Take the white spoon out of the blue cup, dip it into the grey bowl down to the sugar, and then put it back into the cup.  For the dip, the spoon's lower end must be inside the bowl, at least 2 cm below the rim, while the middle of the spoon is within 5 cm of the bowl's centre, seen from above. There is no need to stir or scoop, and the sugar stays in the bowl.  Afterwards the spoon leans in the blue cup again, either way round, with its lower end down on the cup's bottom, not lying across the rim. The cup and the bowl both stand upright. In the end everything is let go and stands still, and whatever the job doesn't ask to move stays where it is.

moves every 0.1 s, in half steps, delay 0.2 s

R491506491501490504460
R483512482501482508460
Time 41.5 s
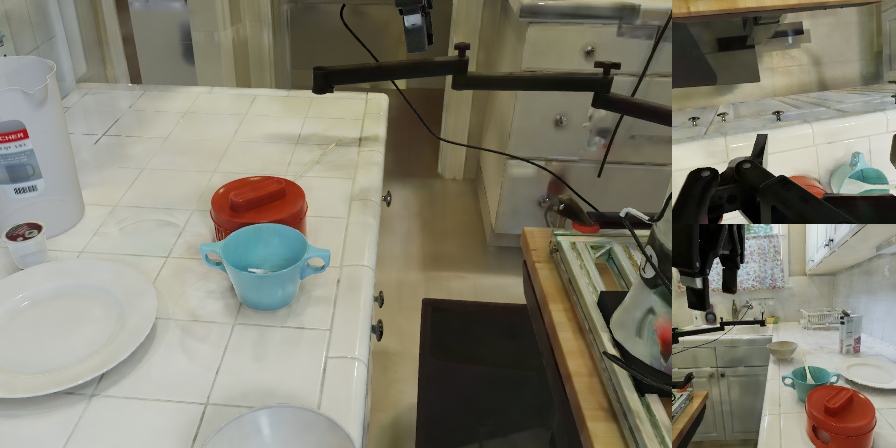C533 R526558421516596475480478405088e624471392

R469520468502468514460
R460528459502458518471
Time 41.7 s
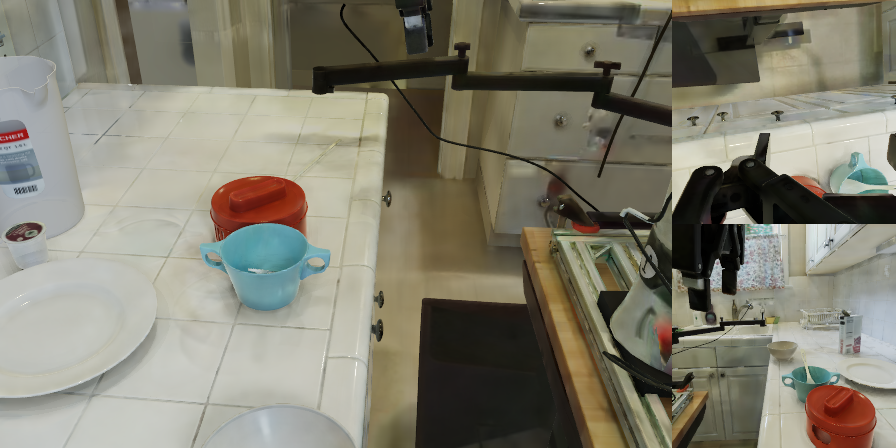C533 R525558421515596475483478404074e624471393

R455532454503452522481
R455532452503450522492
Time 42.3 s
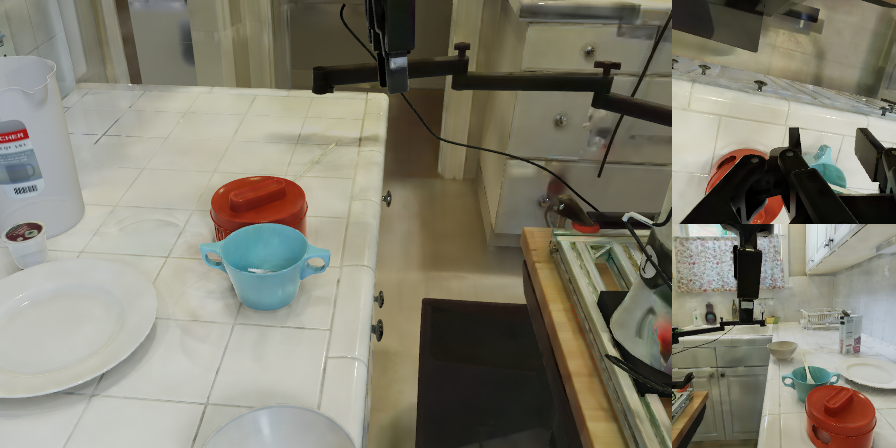C533 R516564410509598481520480404045e623471395

R451536454507446519500
R452536456507446519500
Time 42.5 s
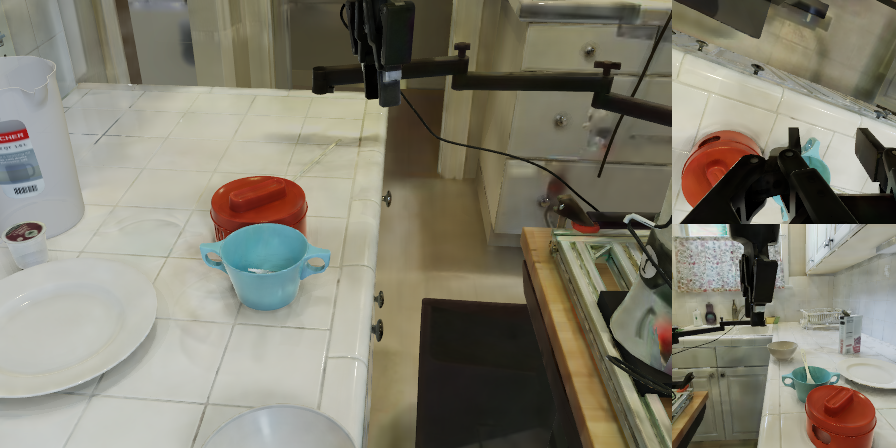C533 R512566406507598483534482408045e622471396

R452536456508446517500
R450536458508446517500
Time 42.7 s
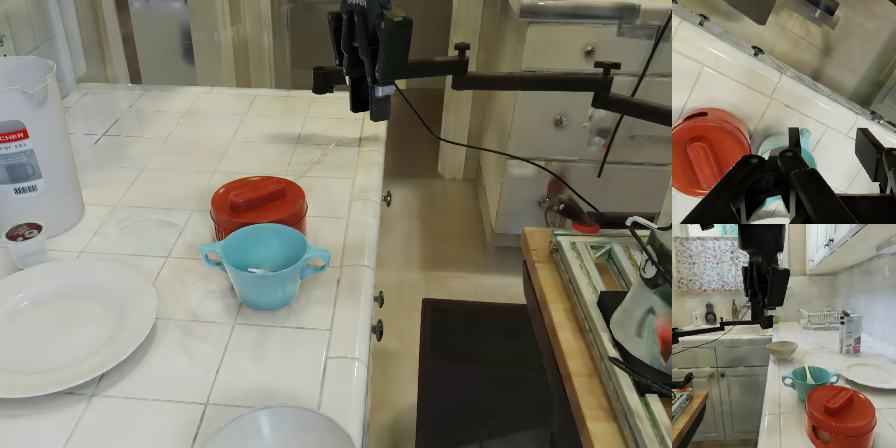C533 R508569401503599485549485414045e621470396

R450536458510446517500
R448536461512446515500
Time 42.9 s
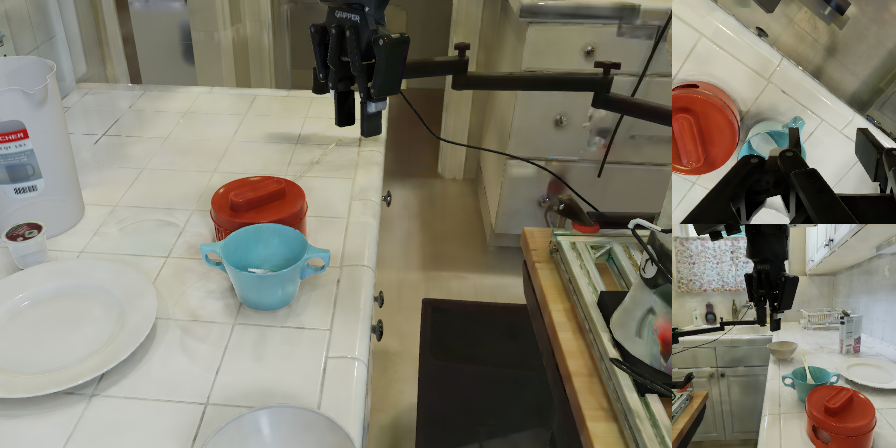C533 R505571398502599486558488420045e619470397

R448536461512446515500
R448536459512446515500
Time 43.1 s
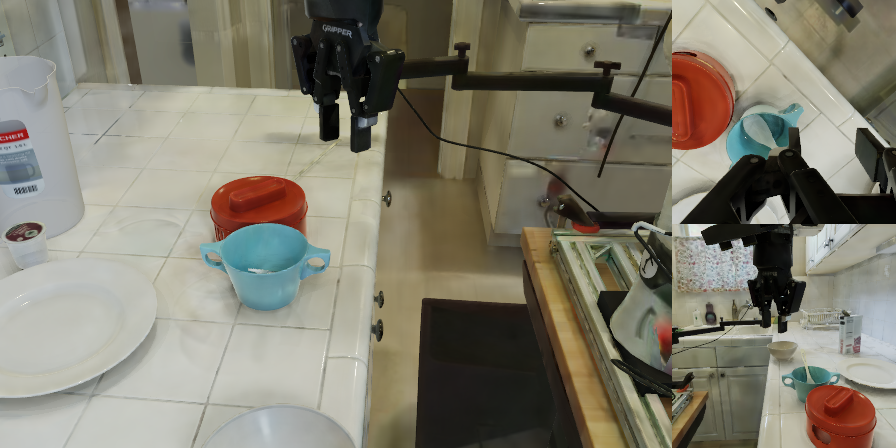C533 R502573394499599489569492428045e617470397

R448536459514446514500
R448536459514444514500
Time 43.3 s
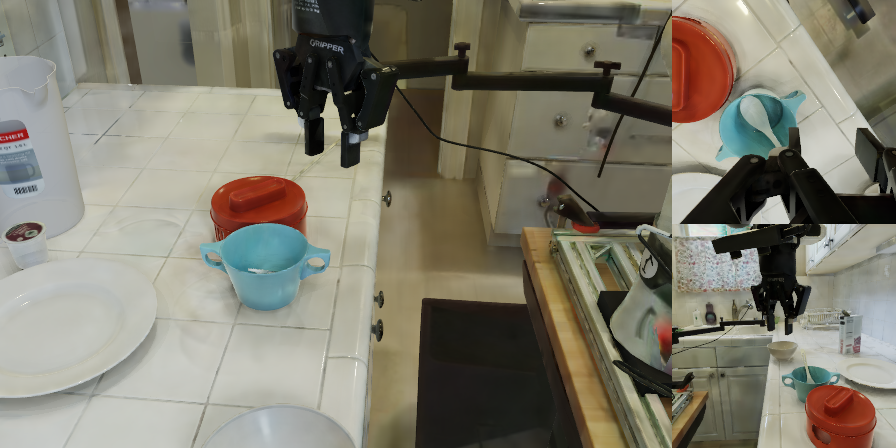C533 R498575391497600491578496437045e614469397

R446536457514444514500
R448534461514448512500
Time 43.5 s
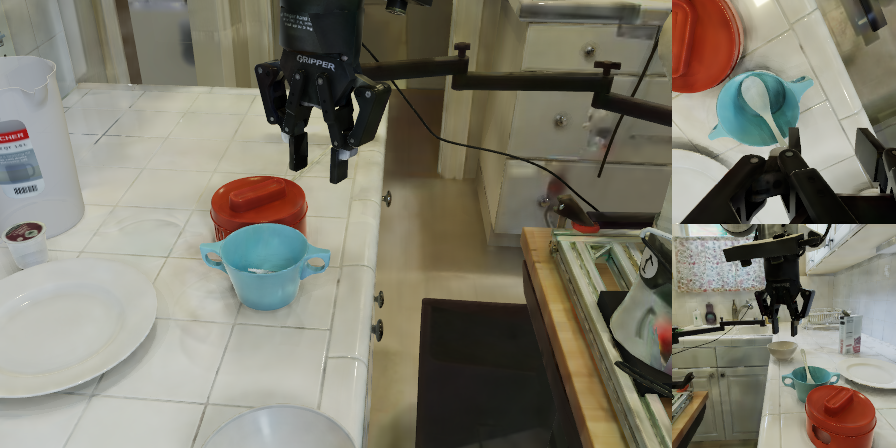C533 R494578386494600494587502452045e610469396

R458526473511460509500
R461520477511466509500
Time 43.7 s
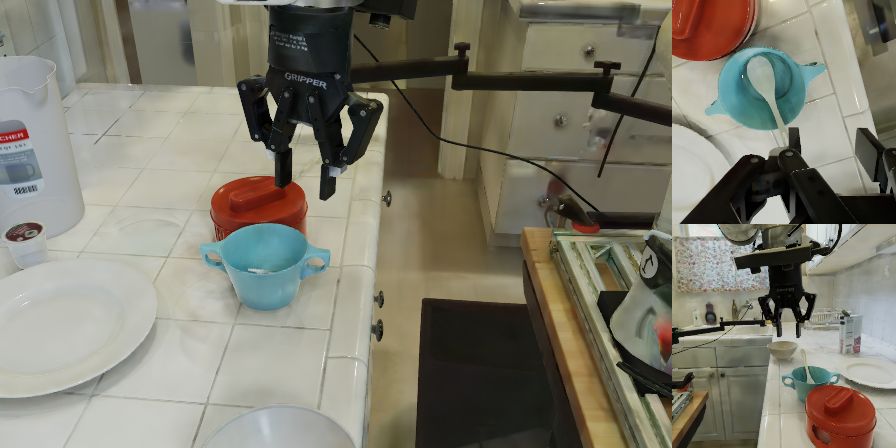C533 R492580383492600495592505461045e607468396

R461514481509470507500
R461510483509472507500
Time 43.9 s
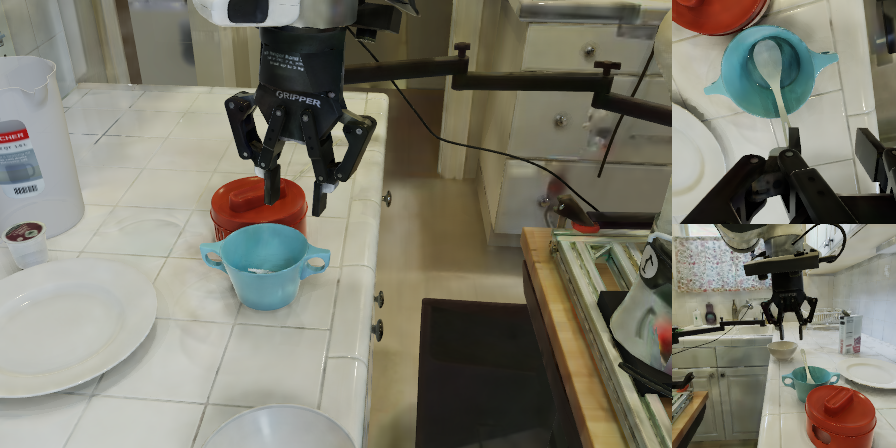C533 R490582381491600497595507469045e605468395

R464508485509476507500
R466508488507480507500
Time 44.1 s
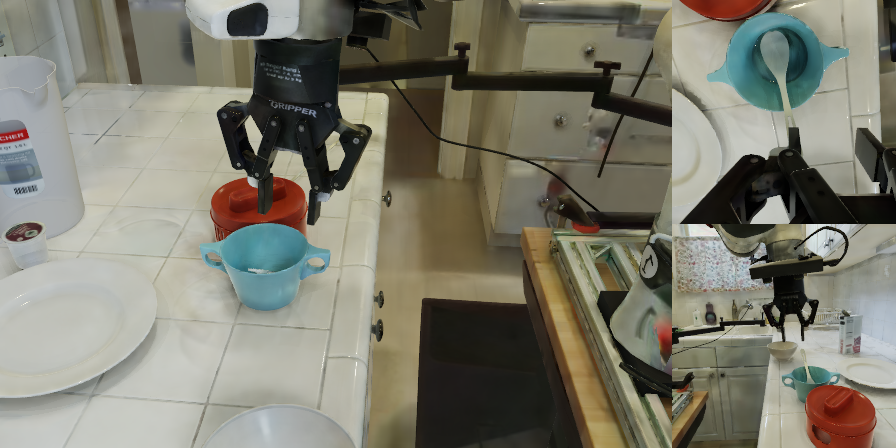C533 R489583379490600497596509475045e603468395

R468508488507482505500
R470506490507482505500
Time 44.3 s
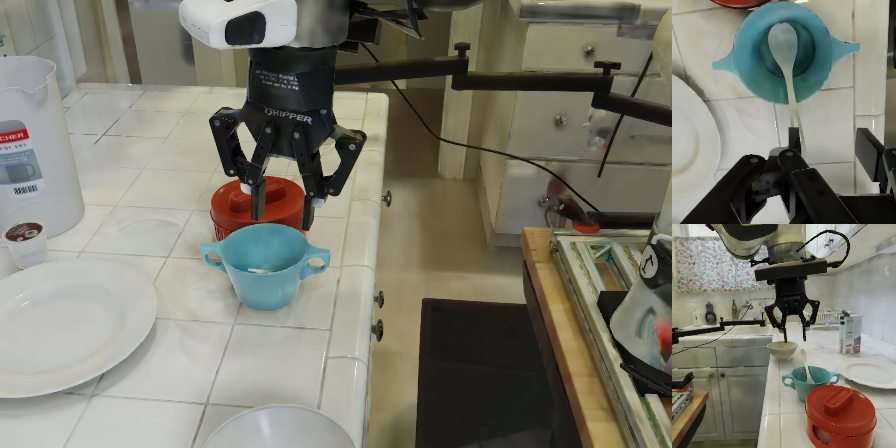C533 R487584378489599498597510480045e602468394

R470506490507482505500
R470506488507484505500
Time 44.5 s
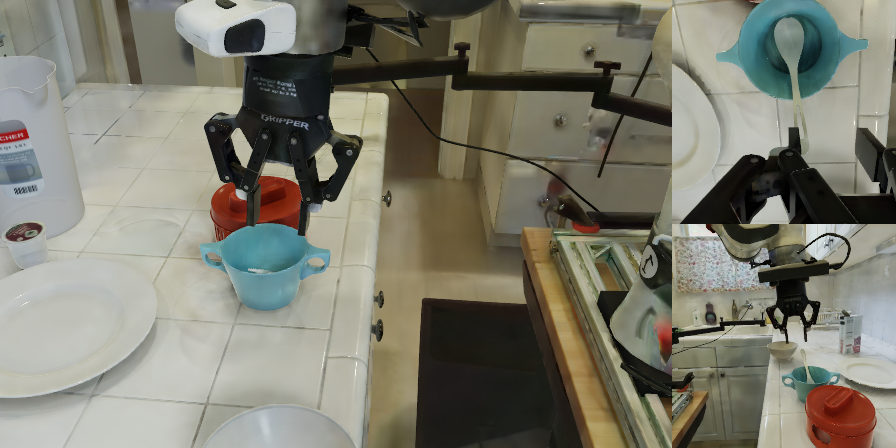C533 R486585377489599499598511484045e601468394

R475504491505488503500
R477502497505492503500
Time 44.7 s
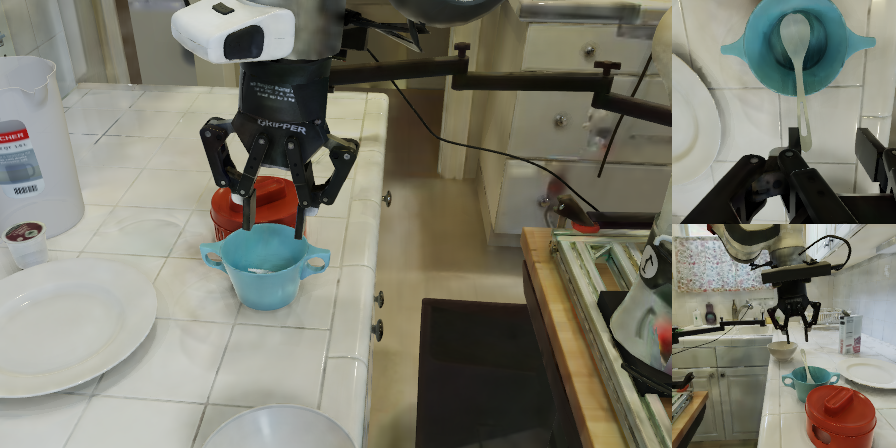C533 R486585376488599500598512487045e600468393

R480500501503494504500
R480498503503496504500
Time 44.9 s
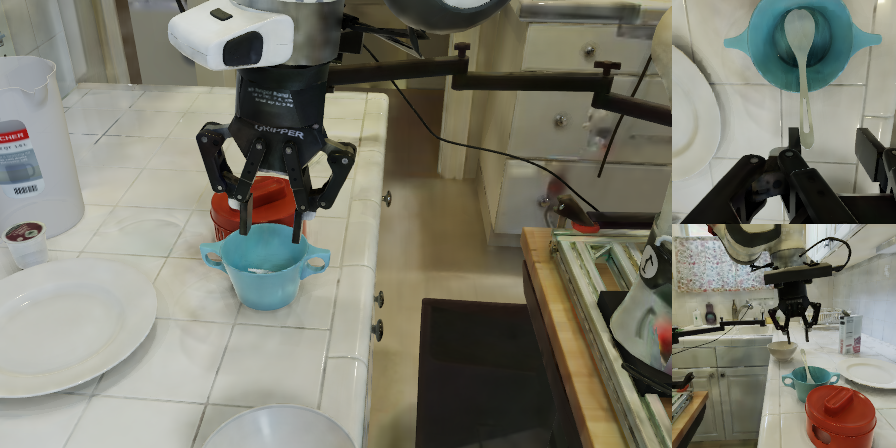C533 R485586375488599500599512489045e599468393

R482498502
R482498502
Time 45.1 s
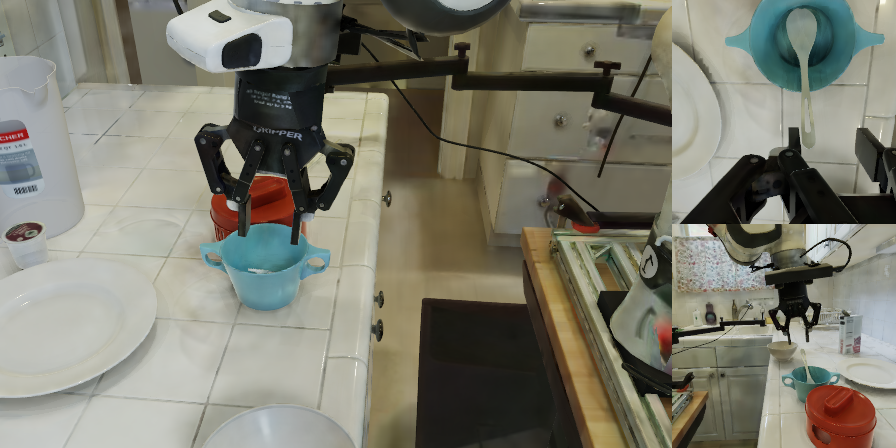C533 R485586375487599500599512490045e599468393

R486498502
R490500501
